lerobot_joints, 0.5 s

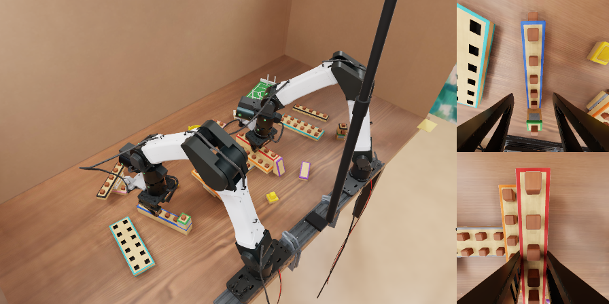R joints 31 108 70 -44 8 30, 325 -79 61, 19 -4 -98, 1 -100 4, 31. L joints 14 110 77 -57 -1 -5, 337 339 73, -1 1 -100, 34 -94 -1, 58. Camera -251 601 912, 52 -48 -70, -68 -73 0
{"right_j1.pos": 31.3, "right_j2.pos": 108.1, "right_j3.pos": 70.2, "right_j4.pos": -43.8, "right_j5.pos": 7.6, "right_j6.pos": 29.6, "right_grip.pos": 33, "left_j1.pos": 13.6, "left_j2.pos": 109.7, "left_j3.pos": 77.1, "left_j4.pos": -57.4, "left_j5.pos": -1.1, "left_j6.pos": -5.1, "left_grip.pos": 61}

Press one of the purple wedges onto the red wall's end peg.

{"right_j1.pos": 30.3, "right_j2.pos": 106.2, "right_j3.pos": 71.2, "right_j4.pos": -44.9, "right_j5.pos": 6.4, "right_j6.pos": 28.9, "right_grip.pos": 20, "left_j1.pos": 13.6, "left_j2.pos": 109.7, "left_j3.pos": 77.1, "left_j4.pos": -57.4, "left_j5.pos": -1.1, "left_j6.pos": -5.1, "left_grip.pos": 62}
